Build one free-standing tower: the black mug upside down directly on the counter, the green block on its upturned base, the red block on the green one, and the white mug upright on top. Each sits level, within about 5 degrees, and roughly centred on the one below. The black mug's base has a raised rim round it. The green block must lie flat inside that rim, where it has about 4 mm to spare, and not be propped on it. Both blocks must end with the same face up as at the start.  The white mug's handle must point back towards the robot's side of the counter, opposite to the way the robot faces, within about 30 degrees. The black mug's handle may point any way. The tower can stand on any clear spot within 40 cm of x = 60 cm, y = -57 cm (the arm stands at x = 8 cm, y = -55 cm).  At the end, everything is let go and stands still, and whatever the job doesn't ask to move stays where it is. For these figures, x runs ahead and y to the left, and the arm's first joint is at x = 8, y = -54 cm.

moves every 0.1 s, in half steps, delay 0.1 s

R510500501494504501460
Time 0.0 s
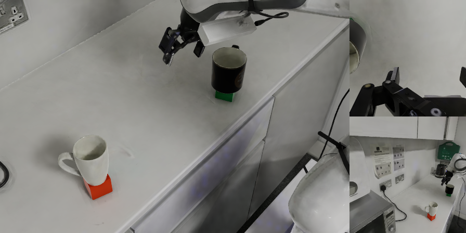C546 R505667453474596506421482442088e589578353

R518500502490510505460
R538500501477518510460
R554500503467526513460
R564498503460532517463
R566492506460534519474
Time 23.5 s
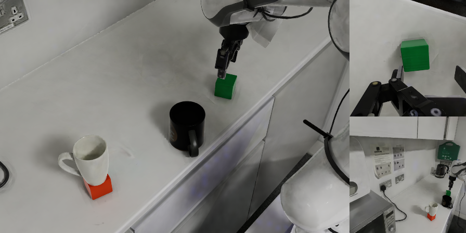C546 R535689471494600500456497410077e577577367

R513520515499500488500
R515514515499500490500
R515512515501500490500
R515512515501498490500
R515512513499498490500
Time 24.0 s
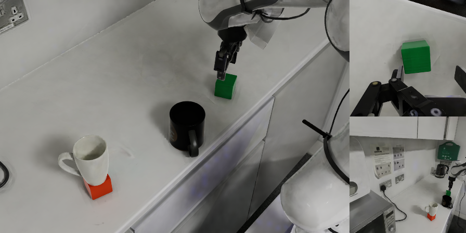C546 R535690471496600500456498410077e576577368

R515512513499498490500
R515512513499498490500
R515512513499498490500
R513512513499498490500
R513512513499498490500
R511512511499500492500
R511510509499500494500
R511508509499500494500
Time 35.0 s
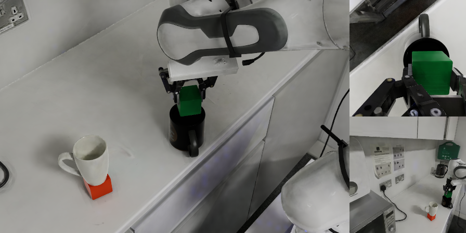C546 R510678431501600500402500482050e583579342

R498516500
R498518502
R496518504
R496520504
R494520505
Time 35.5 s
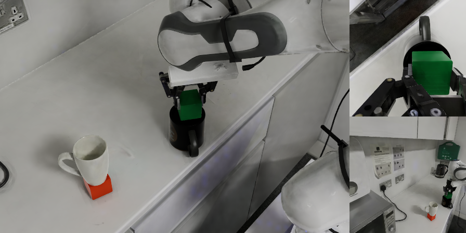C546 R510681430501600500402501482050e582579342

R494522505
R493522507
R493518507
R493514507
R493514507
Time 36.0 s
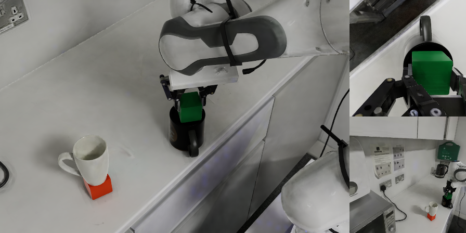C546 R510683430500600500402500482050e582579342

R493514507
R493514507
R493514507
R494514505
R494514505
R496514504
R496510502
R496504502
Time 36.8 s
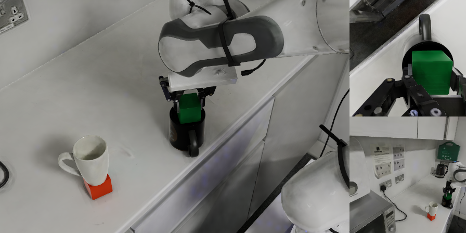C546 R510684431500600500402500482050e582579343

hold
R498496502
R498496502
R498486500
R498474500
R500452500
R500430498
R502438498
R502456498
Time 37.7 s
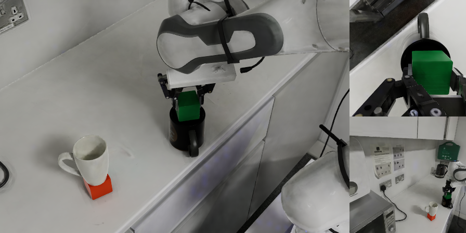C546 R509681431500600500402500482050e582579343

R506478499
R506494499
R506498497
R506498497
R506498499
R506496499
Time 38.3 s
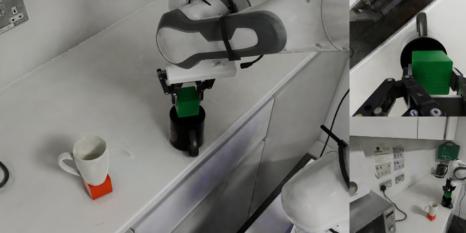C546 R508679431500600501402500482050e582579342

R506496499
R506494499
R506494501
R504494500
R504494500
R504494500
R504494500
R504494500
R504494500
R504494500
R504494500
R502492500
R500494502
R500494502
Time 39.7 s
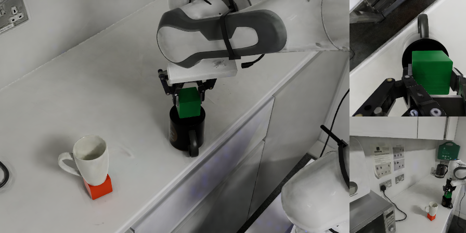C546 R509679431500600500402500482050e582579342

R500496502
R500496500
R500496500
R500496500
R500496502
R500496502
R500496502
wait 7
R502506500
R502510500
R502514500
R502518500
R502522502
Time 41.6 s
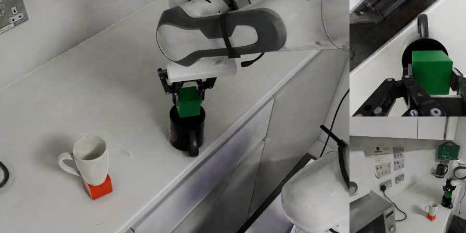C546 R509679431500600499402500482050e582579343

R502524502
R500526502
R500526504
R500526504
R498526504506498503490
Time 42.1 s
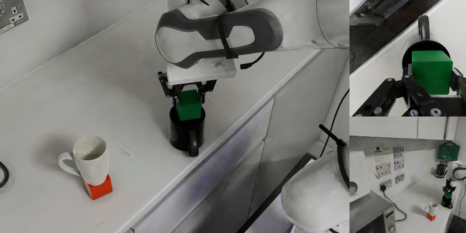C546 R509682431501600498402501482050e581579344

R498522504506498503490
R498518504506498503490
R498514504
R498512504
R498510502
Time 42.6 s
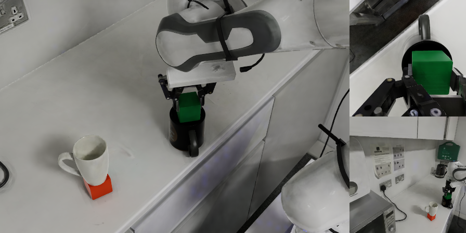C546 R509683431501600498402501482050e581578345

R500510502
R500510500
R500508502
R500506502
R500506502
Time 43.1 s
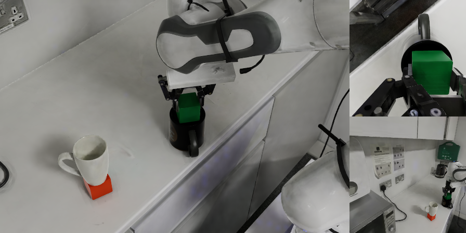C546 R509684431501600499402500482050e581578345

R500506500
R500506500
R502506500
hold
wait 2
R502502500502500500515
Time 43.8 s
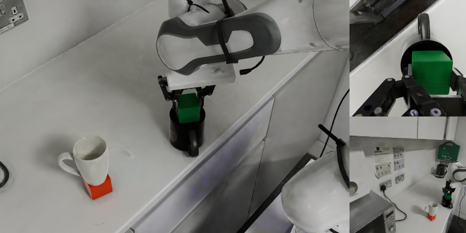C546 R509684431500600499402500482050e581578345

R502502500502500500515
R502500500502500500515
R502500500502500500508
hold
hold
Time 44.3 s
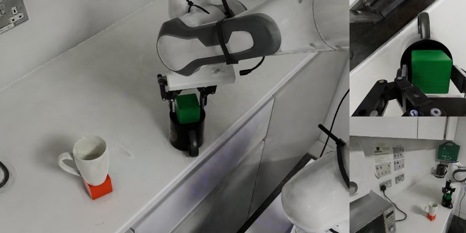C546 R509685432500600500402500482066e581578345

hold
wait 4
R500484498500500500523
R500470500500500500523
R498432496500502500520
R495398492498504498510
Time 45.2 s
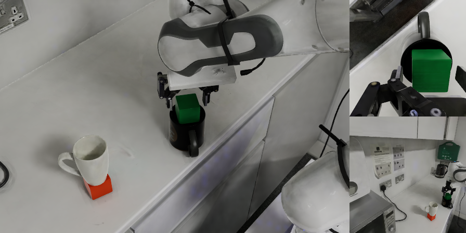C546 R509683432499600501402499482083e582579343

R474398476498516498500
R453416460496530498500
R448446455496532498500
R436474446494536499500
R427490440492542501500
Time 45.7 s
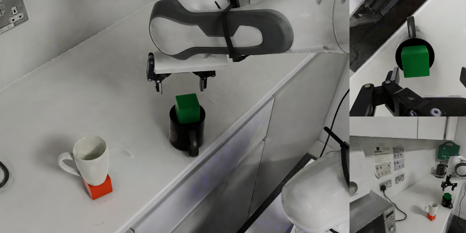C546 R504669428500600504400500493088e584580338

R435496444490538501500
R429498442490540501500
R423500441488544501500
R428500448488538501500
R422500445488540501500
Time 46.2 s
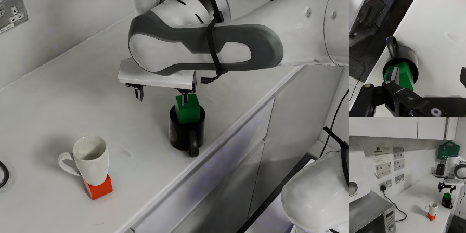C546 R493669418500600506401499517088e582581336

R419502441488544501500
R426500447488540501500
R420500445488540501500
R417500443486544503500
R424500449486540503500
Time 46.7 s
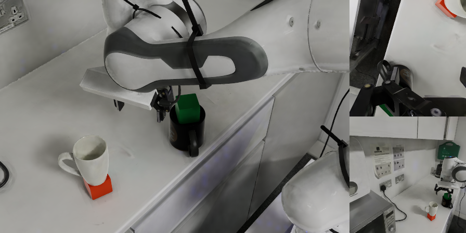C546 R482669409500600506408498539088e578580338

R420502447486540503500
R420502449488542501500
R424502453488540501500
R427500458488536503500
R435500464488532503500
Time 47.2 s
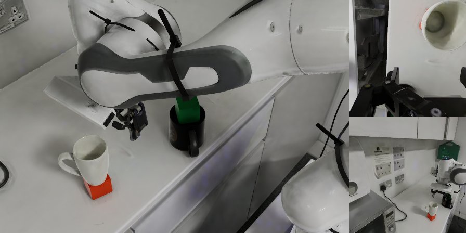C546 R471670399501600505420497559088e574579340

R440498471488528503500
R446498475488524503500
R452498480488522501500
R457500482490518501500
R461500485490516501500
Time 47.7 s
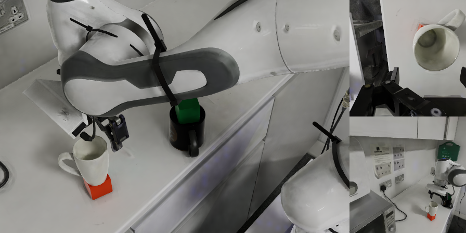C546 R464670394500600504429497570088e571579343

R465498487490514501500
R465498489492514501500
R465498491492514501500
R470498493492510501500
R474498498492508501500
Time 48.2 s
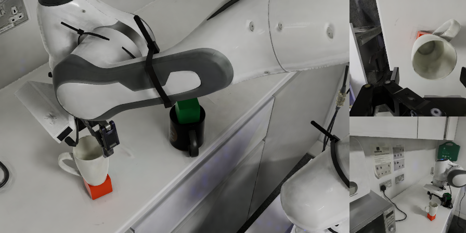C546 R461670391500600504434497575088e569579344

R478496502492506501500
R480496502492504501500
R482496502492504501500
R482498500492504499500
R482498500492504499500
R482498500492504499500
R482496502494504499500
R482496502494504499500
R486496501494502499500
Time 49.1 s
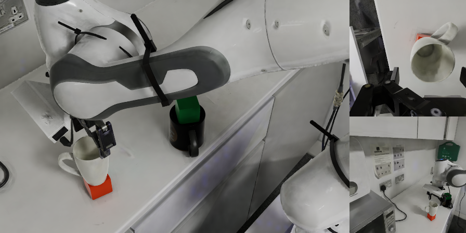C546 R460670391500600503435498576088e568579345

R490498501494502499500
R492498501
R492498501
R492498499
R492498499
R492496499
R492496499
R492496499
R492498499
R492498499
R494498499
R494498499
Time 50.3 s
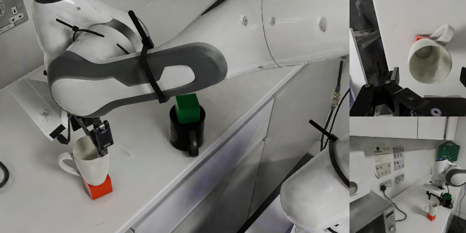C546 R459670392499600502435498576088e568578346

R496498500
R496498498
R496498498
R496498498
R494504501496504500500
R494508503496508500500
R494516503496506498500
R494522503496504500500
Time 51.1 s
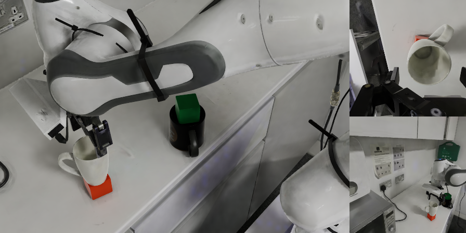C546 R458671392500600501436499577088e567578347

R492526503
R492528503
R496530504
R498534504
R500538504
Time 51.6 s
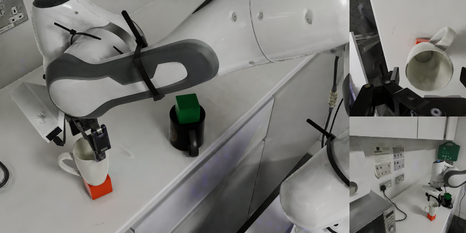C546 R457675392500600499437501578088e565578350

R502542504
R502540502
R504536502
R502526504502502500460
R502518504502502500460
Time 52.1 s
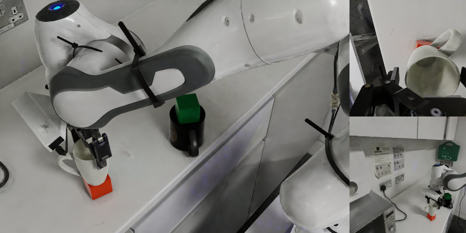C546 R457680391500600499437501578087e564578352

R502510504502502500460
R502508504502502500460
R502508504502502500460
R502508504502500500460
R502508504502500500460
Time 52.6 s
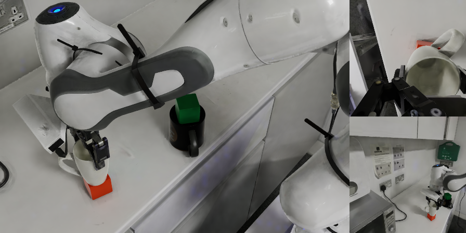C546 R457681391500600499438501578071e564578352

R502508504
R502508504
R502508504
R502508504
R502494504
R501480506
R504462520502490502490
R507446537502478502490
R513450555502462500490
R518458568500452500490
R522472572500446500490
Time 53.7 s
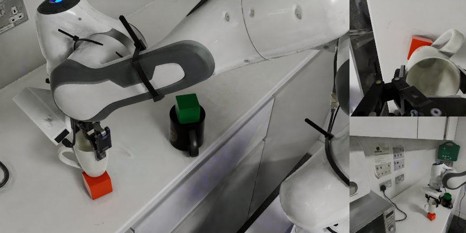C546 R457678396499600500430499571071e564578353

R522482574498442498490
R520486572498442498490
R514490571496440498490
R512490571496440500490
R510490573496440500490
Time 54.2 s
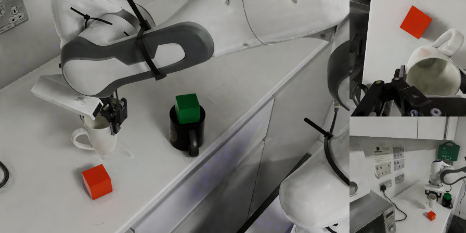C546 R461677410500600501410499543071e564578356

R510490573496440500490
R508490573498440500490
R508490575498440500490
R506492575498440500490
R506494575498440502490
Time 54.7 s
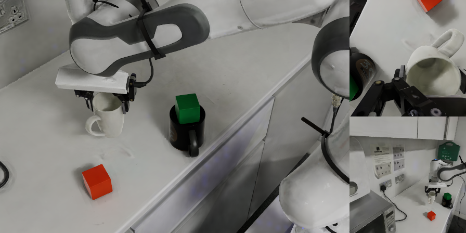C546 R464677424501600501400500509071e562578362

R505498577498440502490
R506520571498444502490
R503538562498452502490
R500540548498462502490
R495542530498476502490
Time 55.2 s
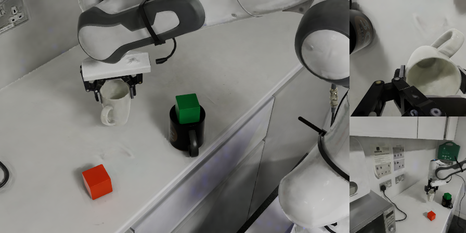C546 R467682436501600500403500477071e560579370

R494538518500484502490
R495532510502490500490
R499526508502492500490
R500520504502494500490
R500516502
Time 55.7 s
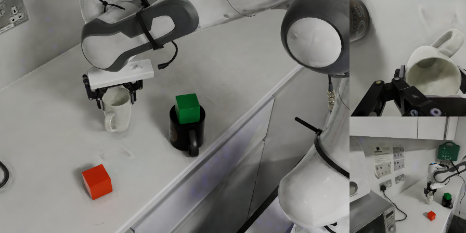C546 R466690439501600499404500471071e557580375

R500514500
R500512500
R502512500
R500512500
R500508500
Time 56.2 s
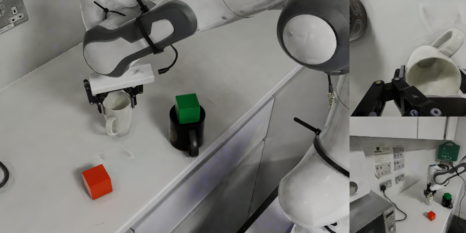C546 R466693439501600499405500470071e556581377

R502508500
R502508498
R502508498
R502508498
R502508498
R502508498
R502508498
R502506498
R504506498
R504506498
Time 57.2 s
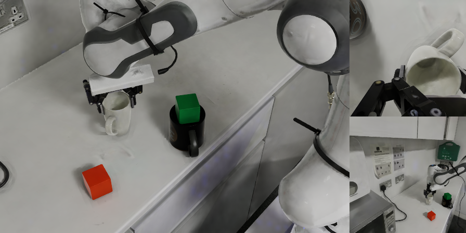C546 R466693439501600499405501469071e556581377

R504506498500500502517
R504506498500500502517
R504506498500500502517
R504504496500500500510
hold
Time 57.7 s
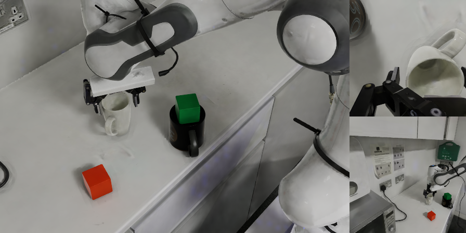C546 R466695439500600500405500469088e556581377

R500496498
R500496500
R502496500
R502496500
R502496500
R500494500
R500482500
R500470500
R500434500
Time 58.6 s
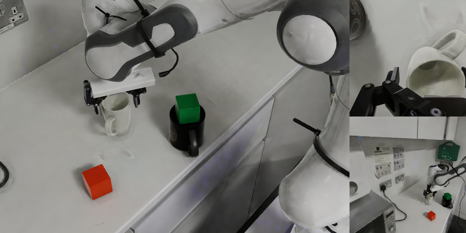C546 R466695439500600500405500469088e556581377

R500400498
R497388462498494500489
R490390425496490500489
R489426399496486500491
R487462389496486498500
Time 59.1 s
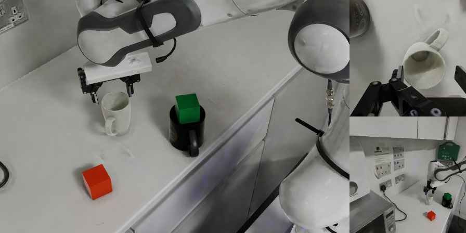C546 R464682436499600502406500467077e559579371

R491490389496486498500
R497508389494488497500
R497512393494488497500
R495510395496490500500
R493510397498490500500
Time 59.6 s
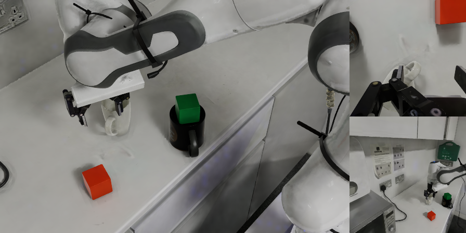C546 R460681417501600500409501458076e561578364

R491510399500490502500
R492508403500492502500
R496504427
R499510442500498502500
R500514454
